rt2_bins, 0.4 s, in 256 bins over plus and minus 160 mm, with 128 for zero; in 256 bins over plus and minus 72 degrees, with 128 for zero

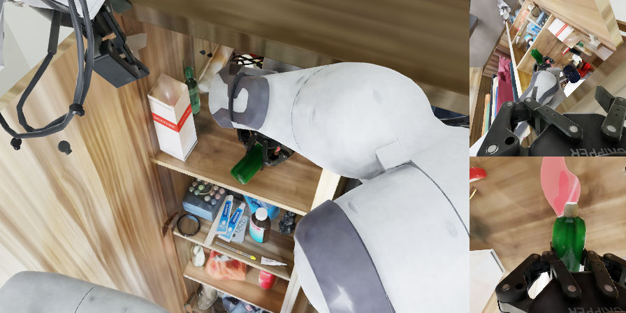R 443 82 34, -6 16 -99, -46 -88 -11, 36. L 282 220 468, 45 -18 -88, 82 47 32, 88. Camera -105 6 835, 56 13 -82, 22 -98 0

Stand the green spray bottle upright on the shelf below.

0 128 128 128 128 128 128 255 128 128 128 128 128 128 0
